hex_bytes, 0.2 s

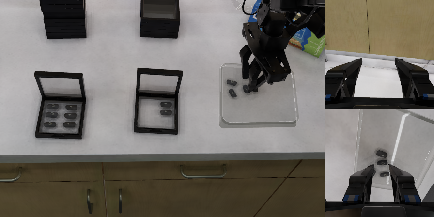R 249 672 531, 1 100 -8, 22 -8 -97, 30. L -367 214 219, -27 -10 96, 96 2 28, 65. Camera 701, 7 83 55, 100 -9 0

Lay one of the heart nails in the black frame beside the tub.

8097FE84980080080087E800800800800800800000
